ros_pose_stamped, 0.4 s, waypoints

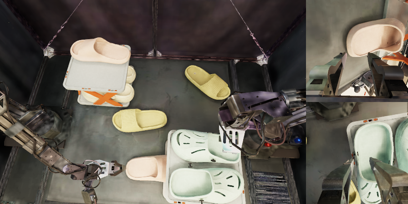R -64 -253 260, -3 -24 -97, -99 14 0, 30. L -170 111 65, 1 -68 -73, 2 -73 68, 40. Camera -218 -23 850, 40 2 -91, 4 -100 0
right_pose: {position: {x: -0.0640, y: -0.2528, z: 0.2597}, orientation: {x: 0.649, y: -0.750, z: 0.081, w: 0.093}}
right_gripper: {position: 0.0300}
left_pose: {position: {x: -0.1696, y: 0.1114, z: 0.0653}, orientation: {x: 0.931, y: 0.011, z: 0.003, w: 0.366}}
left_gripper: {position: 0.0396}

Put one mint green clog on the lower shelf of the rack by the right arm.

right_pose: {position: {x: -0.0639, y: -0.2530, z: 0.2598}, orientation: {x: 0.649, y: -0.751, z: 0.081, w: 0.093}}
right_gripper: {position: 0.0308}
left_pose: {position: {x: -0.1581, y: 0.0986, z: 0.0887}, orientation: {x: 0.907, y: 0.237, z: -0.054, w: 0.344}}
left_gripper: {position: 0.0400}
